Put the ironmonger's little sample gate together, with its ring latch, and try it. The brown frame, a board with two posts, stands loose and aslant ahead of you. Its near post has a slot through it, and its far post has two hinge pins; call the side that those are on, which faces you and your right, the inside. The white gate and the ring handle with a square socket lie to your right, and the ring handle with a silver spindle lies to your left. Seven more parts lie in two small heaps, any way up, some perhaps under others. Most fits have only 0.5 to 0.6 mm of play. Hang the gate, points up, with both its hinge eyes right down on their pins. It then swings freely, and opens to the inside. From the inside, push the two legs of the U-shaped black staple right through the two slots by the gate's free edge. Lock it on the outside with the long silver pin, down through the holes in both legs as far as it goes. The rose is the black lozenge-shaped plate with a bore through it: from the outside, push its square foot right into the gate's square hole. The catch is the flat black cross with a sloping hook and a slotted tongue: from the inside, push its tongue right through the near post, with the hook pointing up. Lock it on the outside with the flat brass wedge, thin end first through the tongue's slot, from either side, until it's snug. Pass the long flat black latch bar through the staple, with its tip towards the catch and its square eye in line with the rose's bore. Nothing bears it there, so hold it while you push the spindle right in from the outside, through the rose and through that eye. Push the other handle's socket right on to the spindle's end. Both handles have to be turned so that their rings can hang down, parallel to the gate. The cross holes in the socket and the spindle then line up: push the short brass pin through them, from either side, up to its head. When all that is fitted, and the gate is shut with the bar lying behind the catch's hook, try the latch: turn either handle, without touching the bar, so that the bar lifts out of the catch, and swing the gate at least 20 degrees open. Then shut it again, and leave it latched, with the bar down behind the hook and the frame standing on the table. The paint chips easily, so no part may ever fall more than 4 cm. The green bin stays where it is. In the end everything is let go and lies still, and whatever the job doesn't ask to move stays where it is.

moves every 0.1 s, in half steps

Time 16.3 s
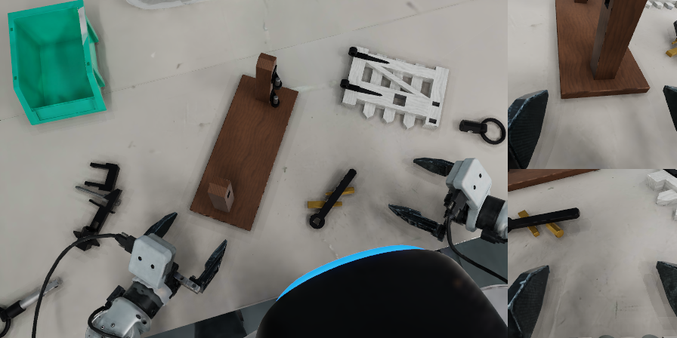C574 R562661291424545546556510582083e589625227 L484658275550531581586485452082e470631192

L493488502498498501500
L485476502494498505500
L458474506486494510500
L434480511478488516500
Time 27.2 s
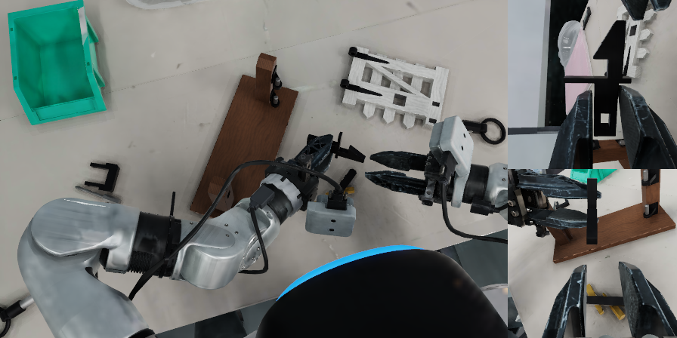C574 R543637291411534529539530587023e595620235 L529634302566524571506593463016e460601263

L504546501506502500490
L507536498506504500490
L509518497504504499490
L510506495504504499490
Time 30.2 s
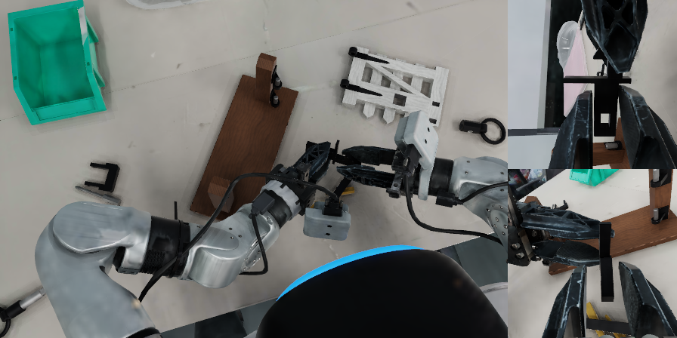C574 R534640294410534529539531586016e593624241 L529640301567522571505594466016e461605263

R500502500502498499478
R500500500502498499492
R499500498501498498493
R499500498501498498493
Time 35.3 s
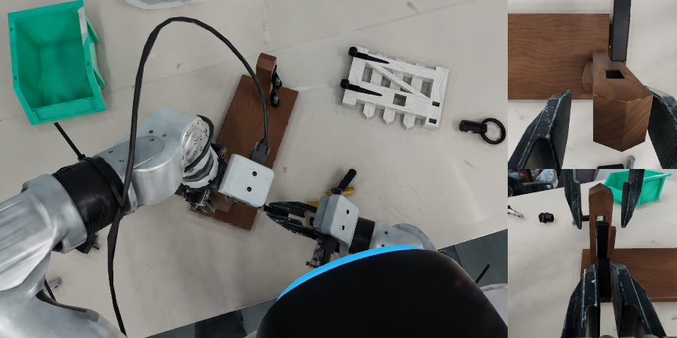C574 R509645278407520532533500595008e582632229 L490650287520598495468502405047e456581257

L502516501
L502512501
L499512502
L500514500
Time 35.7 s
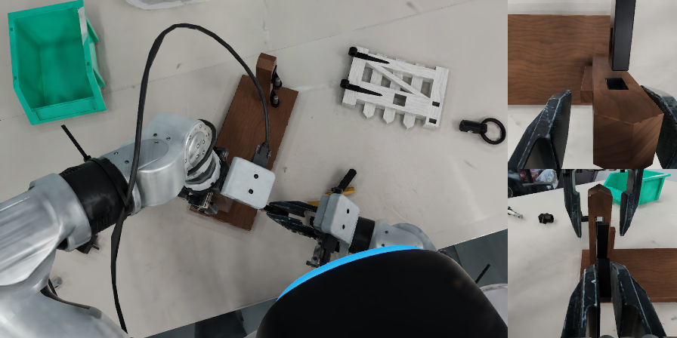C574 R509645278407520532533500594008e582632229 L490652287520598495468501405047e456582258

L500510500502500501460
L499504502502500501460
L500500500500500500467
L500500500500500500469
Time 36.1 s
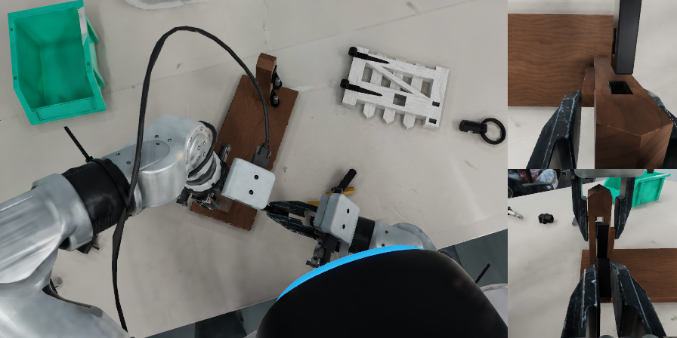C574 R509645278407520532533500594008e582633229 L490653287520598495468502405032e456583258

L500500500500500500469
L500500500500500500469
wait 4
R495500503
R491498503
R493500502
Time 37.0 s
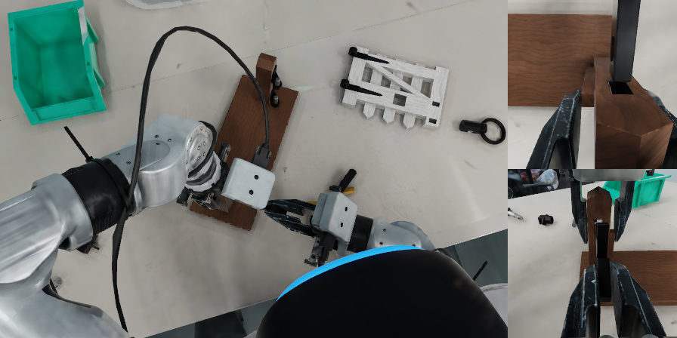C574 R509645279407519532532500595008e581633230 L490653287520598495468502405032e456583258

R494502498
R496502501
R496502501
R496502501
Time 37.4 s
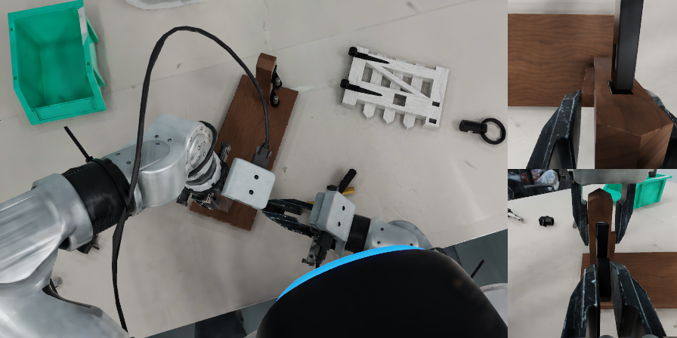C574 R508645279407519531532501595008e581633230 L490653287520598495468502405032e456583258

R496504501
R496504499
R498504499
R498502499
R498500499499502496493
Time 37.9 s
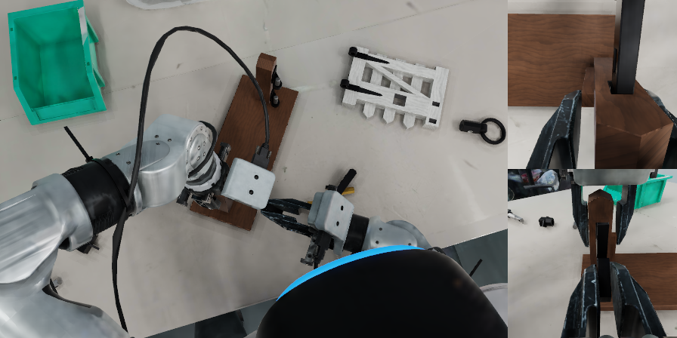C574 R507644279407519532532501595008e580634231 L490653287520598495468502405032e456583258

R498500501
R500502506499498498493
R500504506
R499508504501498502493
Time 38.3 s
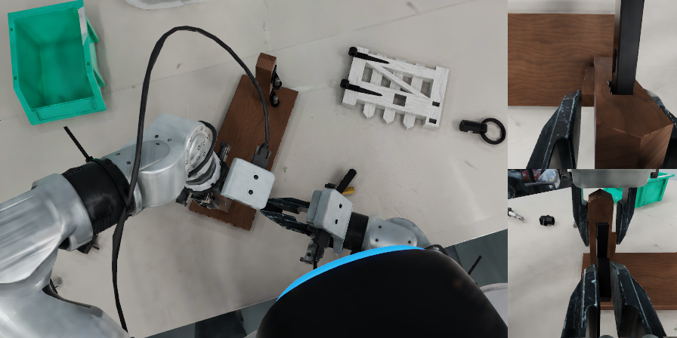C574 R507644279407520530531501595008e580634231 L490653287520598496468502405032e456583258

R498508501
R496508499502504501493
R496504499
R496502499499504498493
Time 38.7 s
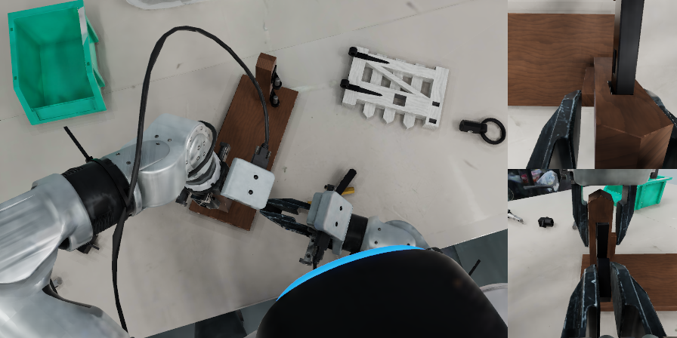C574 R507645279407519532533500594008e580634231 L490653287520598496468502405032e456583258

R496502501
R497500503
hold
hold
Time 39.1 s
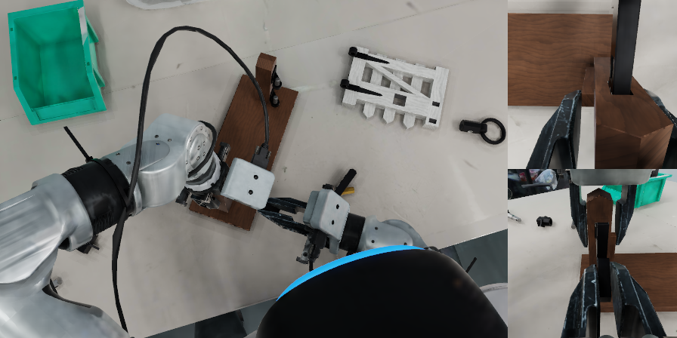C574 R506645279407520532533501594008e579634231 L490653287520598496468502405032e456583258

hold
hold
R493500502
R486500504
R480502504
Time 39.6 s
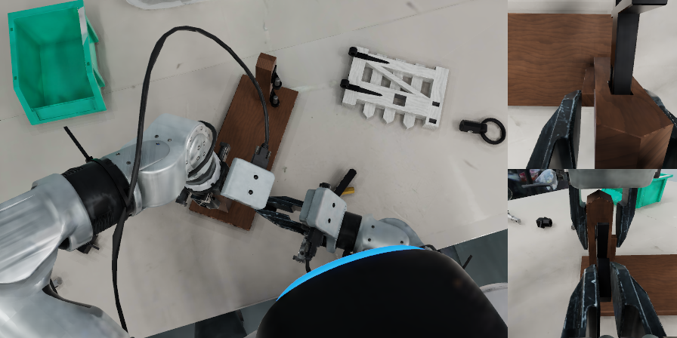C574 R505645280407520532533501594008e578635232 L490653287520598496468502405032e456583258

R480502504
R480502504
R480502504
R480502504
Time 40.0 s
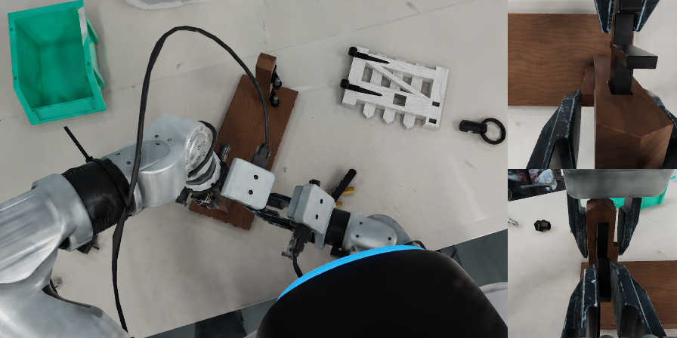C574 R501645281407520532533501594008e576637234 L490653287520598496468502405032e456583258

R482502505
R487502502
R489500503
R487500502
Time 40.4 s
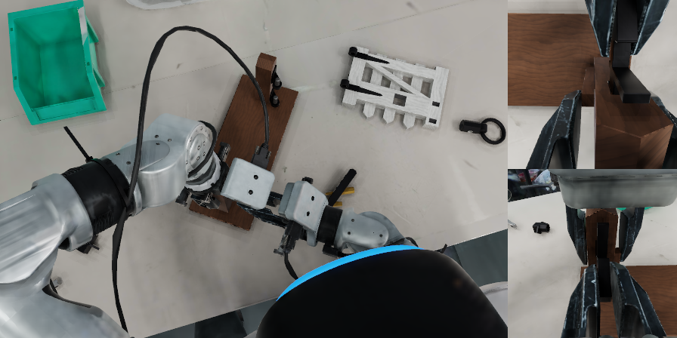C574 R499645282407520532533501594008e574638236 L490653287520598496468502405032e456583258

R487500502
R489500503
R489500501
R493500502
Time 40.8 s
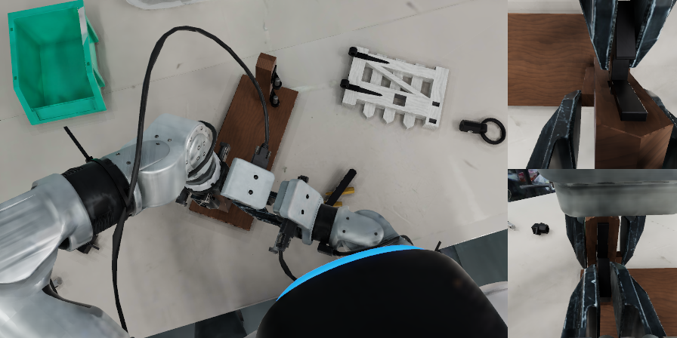C574 R498645282407520532533501594008e573639237 L490653287519598496468502405032e456583258

R495500503
R495500503
R495500503
R498500501
R500500500
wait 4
R500500500501500498515
R500500500501500498515
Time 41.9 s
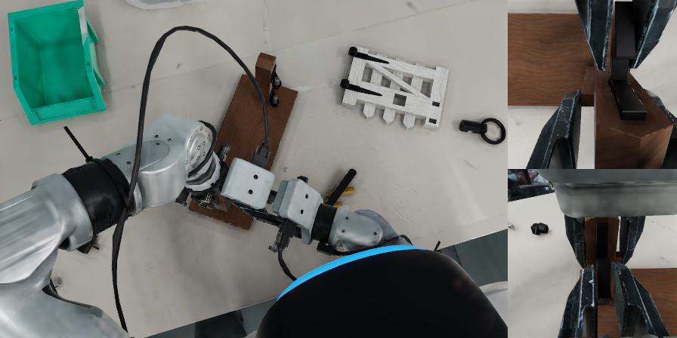C574 R498645282408520532533501594015e573639237 L490653287519598496468502405032e456583258

R500500500500500500511
hold
R505494497
R509490497
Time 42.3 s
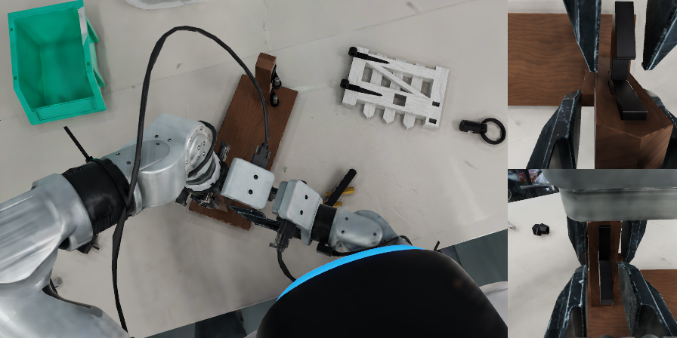C574 R497644282407520532533501594021e573639237 L490653287519598496468502405032e456583258

R521476492501498498500
R531468488
R533478473507478490500
R532490462516462482500
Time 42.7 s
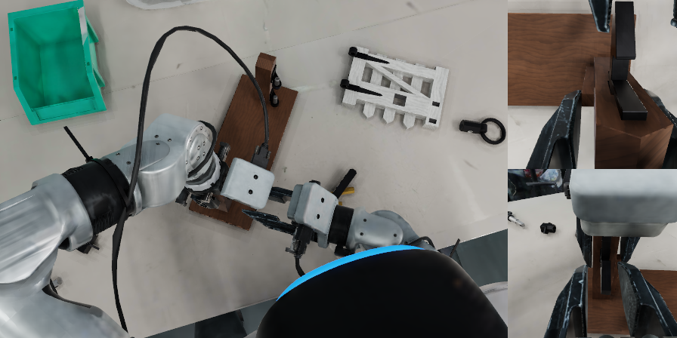C574 R502640279406523526526496597021e578636238 L490653287519598496468502405032e456583258

R529510452523444472500
R525518451526438468500
R529526459527434464500
R536532469528436463500
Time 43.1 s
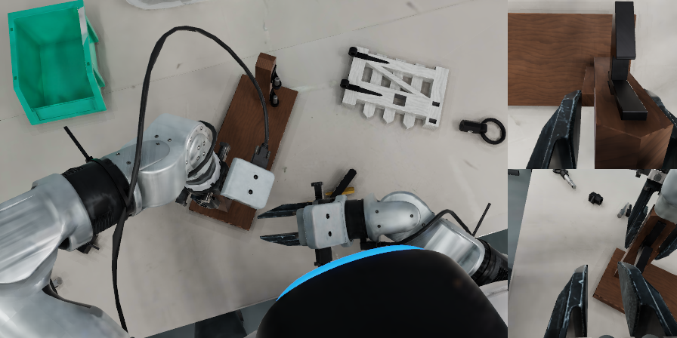C574 R507643271408540494484478596021e586630248 L490653287519598496468502405032e456583258

R552534493528440456500
R564532511527446452500
R578528538524454449500
R586524555522462448500
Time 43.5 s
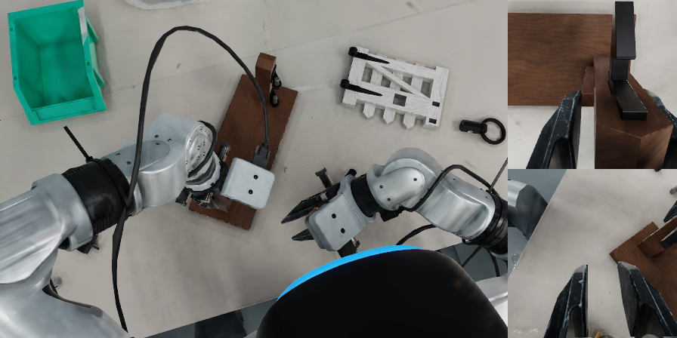C574 R518648273430567473445474579021e589622261 L490653287519598496468502405032e456583258

R591518572522470448505
R593512580523474451505
R585512578520478456500
R577512571518482462500e499446537
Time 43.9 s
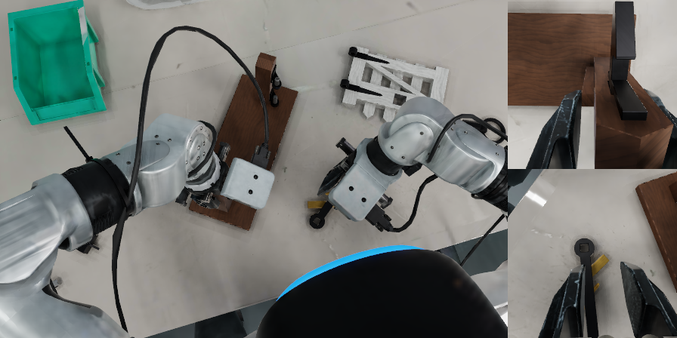C574 R532650285457586472425483564025e589614270 L490653287519598496468502405032e456583258

R560516558514488469500e500452529
R547518544512492474500
R520522523505498489500
R509522517506502494500
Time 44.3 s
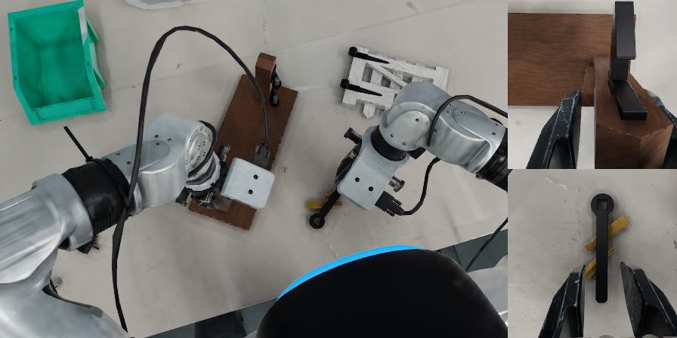C574 R538654289471592473418491557025e588610273 L490653287519598496468502405032e456583258

R502510515504504499500e498488508
R501500517504504499500e500484506
R504494516504506499500
R500492515504506501500
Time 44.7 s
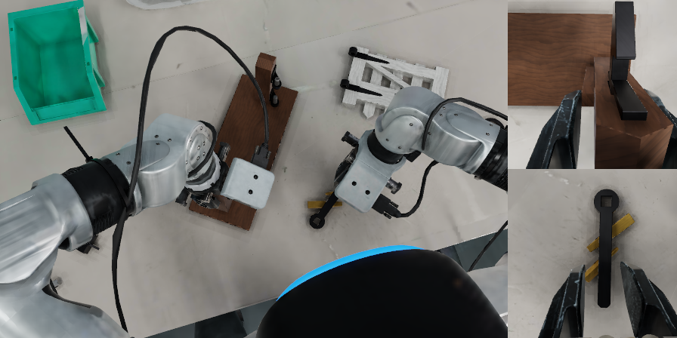C574 R538656289473593474418492556025e588609274 L490653287519598496468502405032e456583258

R501490517503506503500
R503490518504506501500
R502490515503504503500
R501492511
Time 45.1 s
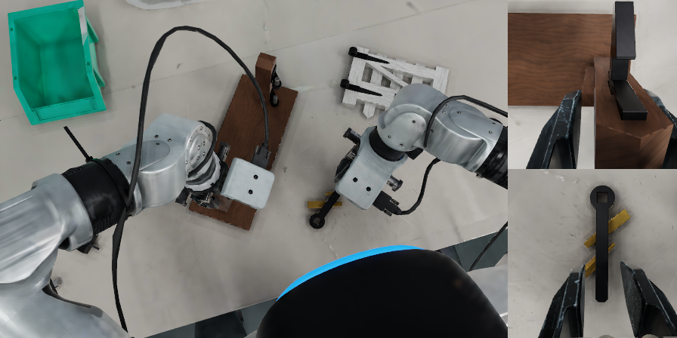C574 R538656290472593475419491558025e588609274 L490653287519598496468502405032e456583258

R500496508
R499498504
hold
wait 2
R495514494
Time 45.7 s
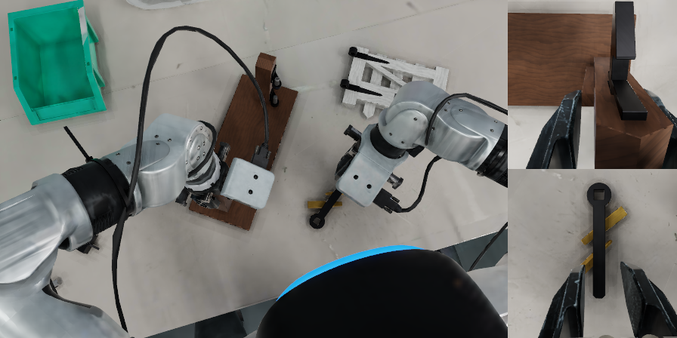C574 R538655291471593476419490558025e588609274 L490653287519598496468502405032e456583258

R493530489500502500500
R491540487
R493538489
R494530492
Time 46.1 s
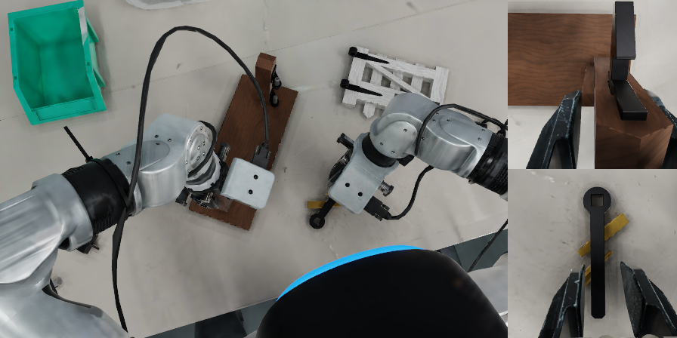C574 R536660289470592476420489559025e587611274 L490653287519598496468502405032e456583258

R498526493e497500503
R500520494e499496504
R502514494
R502510494
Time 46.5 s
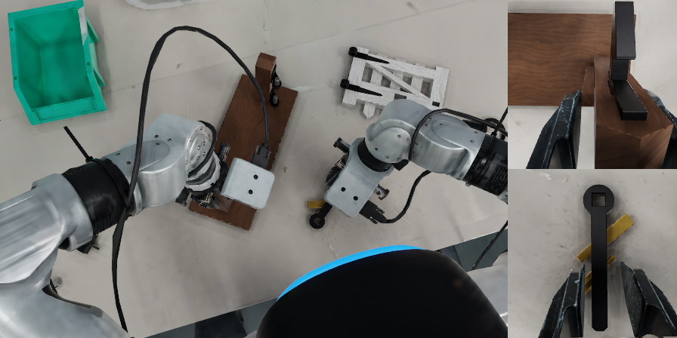C574 R536663289471593476420489559025e587611274 L490653287519598496468502405032e456583258

R501506496
R503504497501500498475
R501504496501500498475
R501504496501500498488
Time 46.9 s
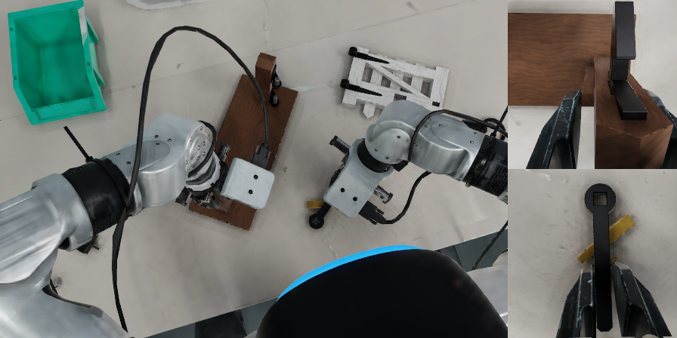C574 R536663289471593476420490559012e587611274 L490653287519598496468502405032e456583258

R502504499500500500490
R502502499500500500490
R502502499500500500490
R502502499
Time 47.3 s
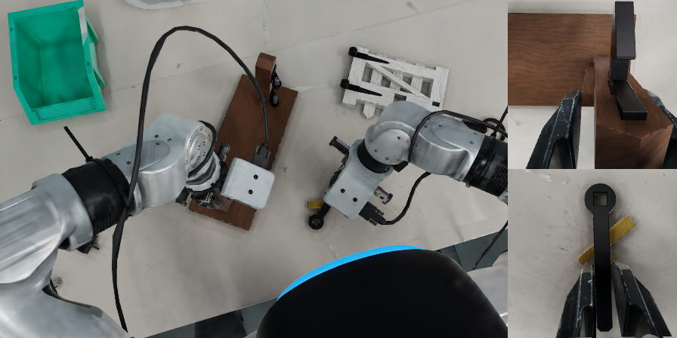C574 R536663289470593476420489559012e587611274 L490653287519598496468502405032e456583258

hold
hold
hold
R502498501
R502492501
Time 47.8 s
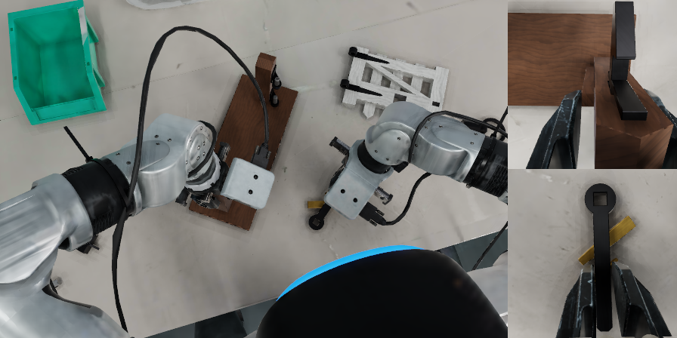C574 R536663288471593477420490559012e587611274 L490653287519598496468502405032e456583258

R502482501
R498472499
R492466498
R490464499
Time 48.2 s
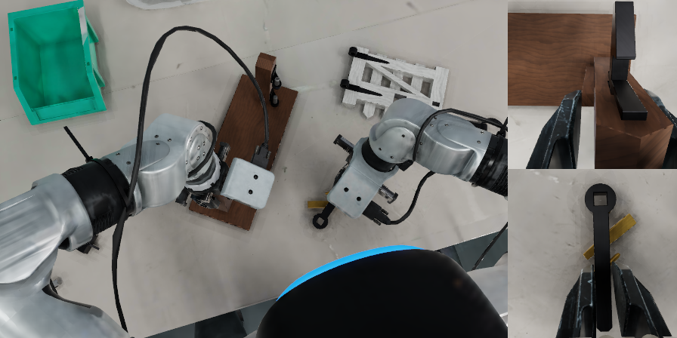C574 R537660288472593477420491560012e588609274 L490653287519598496468502405032e456583258

R491472502
R491482502e498486508
R491488502e498488508
R494492498
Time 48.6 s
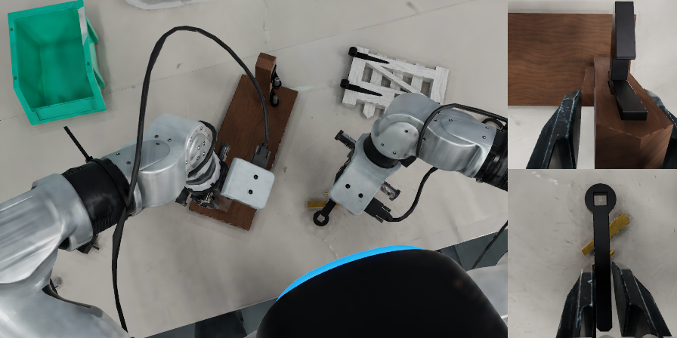C574 R537658289472593477420491560012e588607274 L490653287519598496468502405032e456583258

R493494496
R492494500
R494494500
R496496501
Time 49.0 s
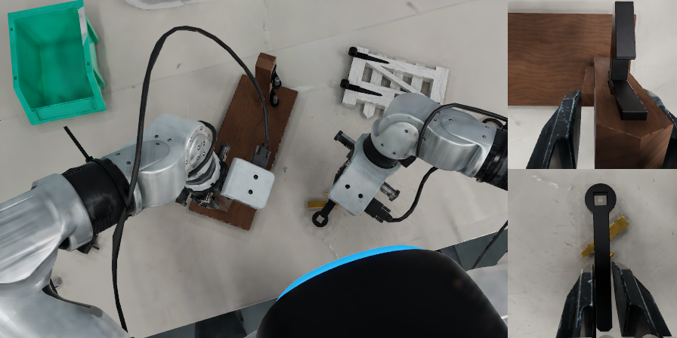C574 R536657288471593476420490559012e588607275 L490653287519598496468502405032e456583258

R496498499
hold
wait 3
R506496495496508499490 L500500500500500500517
R512494489494514500490 L500500500500500500517
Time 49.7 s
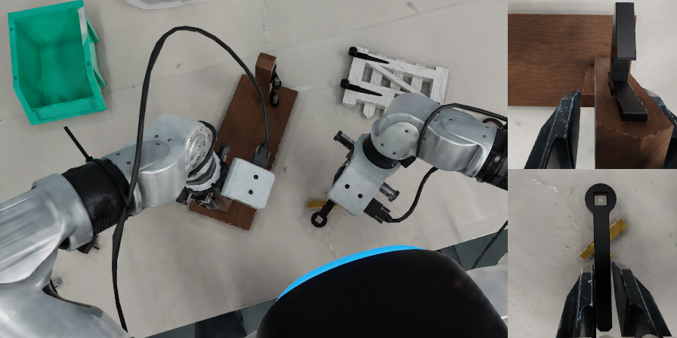C574 R537657288470592476421491561012e589606274 L490653287520598496468503405040e456583258

R523498478489530503490 L498500499500500500514
R532506470488542505490 L496500501
R536508465486550504490 L495492503
R531508466486552506490 L493484504
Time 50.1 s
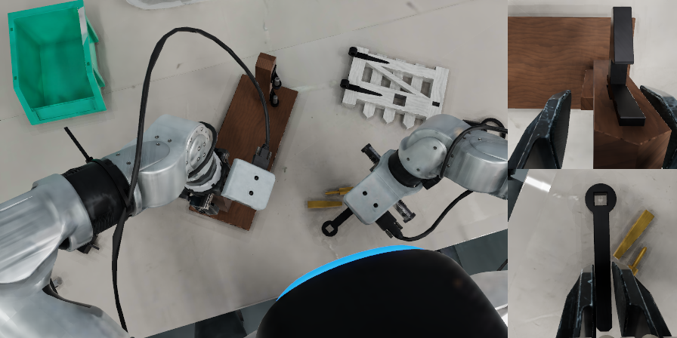C574 R543658282463590477440496580012e595601267 L490653287520598495468502405048e455583258

R525508472488544505490 L486474504504502499500
R519510479490536505490 L481466507507504498500
R513514485494526505490 L463478512522510490500
R512518487495518503490 L447494515532518485500
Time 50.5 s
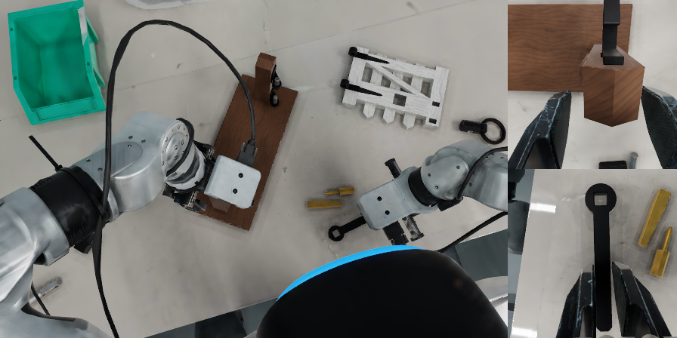C574 R547661278456588481459499591012e598597263 L485649288525597502467510406048e451581252

R507520492498510501490 L428512518544524478500
R508522494 L422522516551530476500
R508522494 L427518513559530472495
R508522494 L444510506564530469495
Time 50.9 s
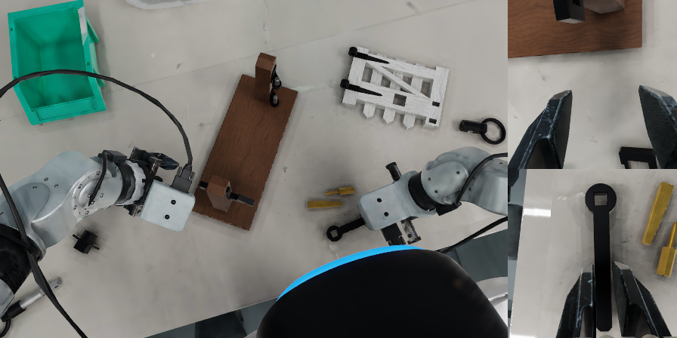C574 R547663278454587482462499593012e598598262 L472652292542586528460545420045e443587239

R508516494497498497515 L468500495565526465493
R508510494497498497515 L487488488566520461500
R508506494499498498512 L507478483567516460495
R506506494 L519472479567512458500
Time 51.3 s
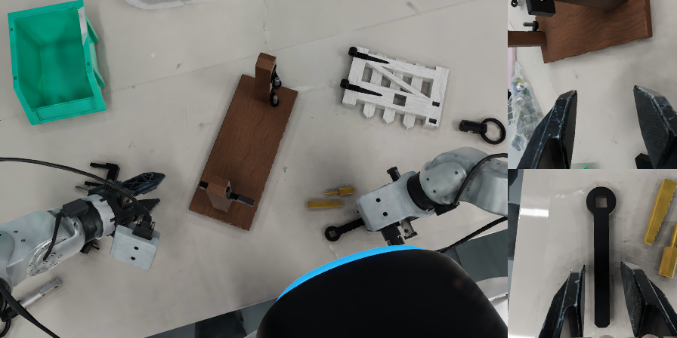C574 R547664278454587482462499592026e598599262 L471651290564557551469581450038e441592232

R508498494 L530468476567508458495
R512492495 L533466474567506458500
R514474496 L534468479560506462500
R511458497 L531472482552504468500e501544490
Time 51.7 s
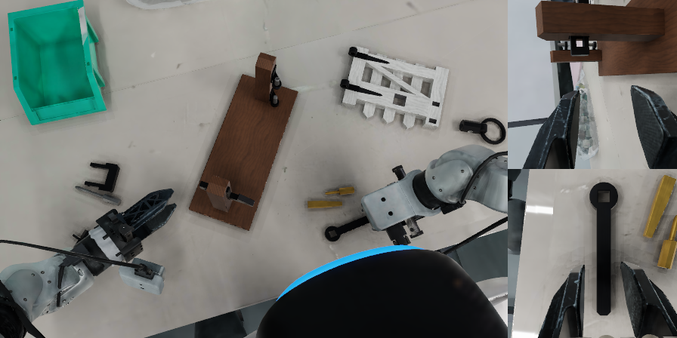C574 R549661278456588482461500592026e598596262 L476646285576517563491598484034e440598229

R503458489510482509500 L526476489539502476500e502538492
R493464481519464518500 L524478497531502482500
R489476474530446526500 L524482509520502489500
R488482471536438527500 L521494513507500496500
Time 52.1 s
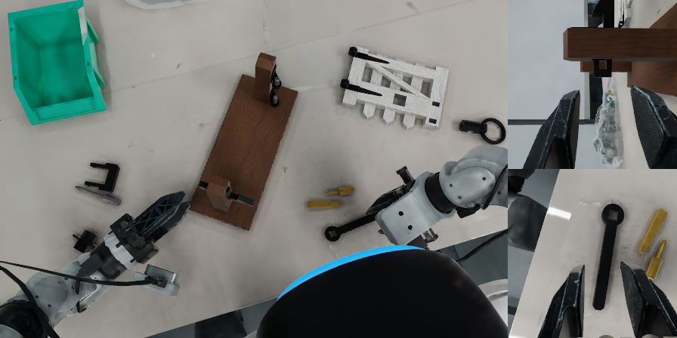C574 R548656276450585483444483581026e598588261 L481642285577498563501600501034e441604229

R489490467537436528500 L512500508
R492494464538434526500 L505500504
R494498465538434526500
R494498465539432524500
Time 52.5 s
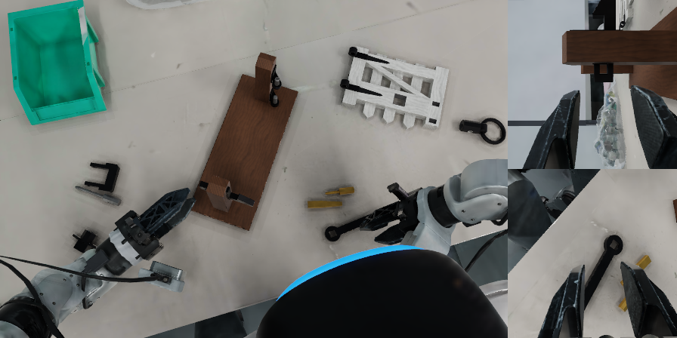C574 R545654271442580483424454546026e598587260 L482642286577498563501600501034e441604229

R492500470537432522500
R491500474537432517500
R488500484536430513500
R489502488536430507500e500556506
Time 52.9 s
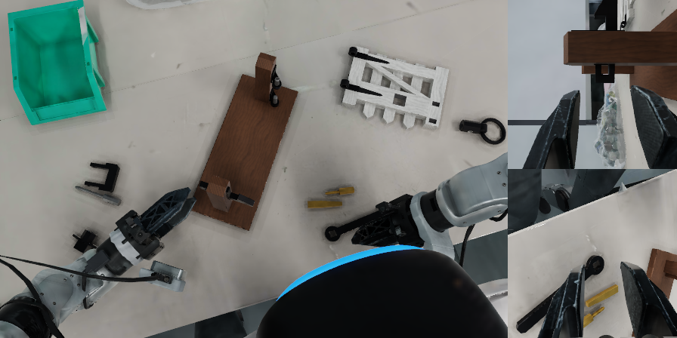C574 R541653269440577477421439499026e598593262 L482642286577498564502600501034e441604229

R487502494534428500500e492564519
R491504503535430494500
R490502514536430490500
R493508508532432485500
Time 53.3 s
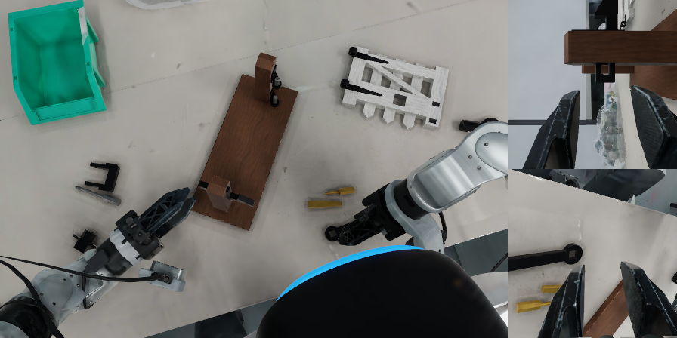C574 R535651271452583473433445450026e593602269 L482642286577498564502600501034e441604229

R492508514532434478500
R492510520531434474500
R489508522529436473500
R489508524530438471500
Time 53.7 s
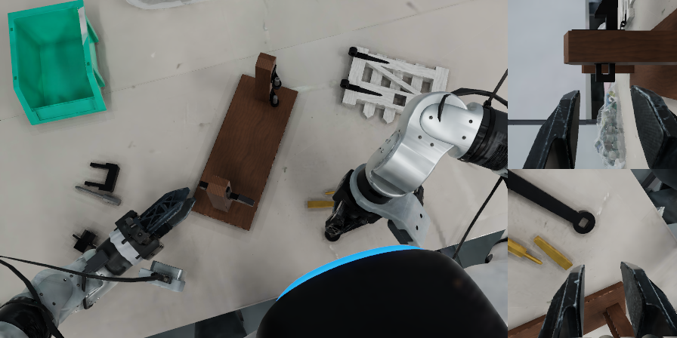C574 R530650276473594479457469415026e580604282 L482642286577498564502600501034e441604229

R489508528531440472500
R488508532531440472500
R488510532528448475500
R491510535527454479500
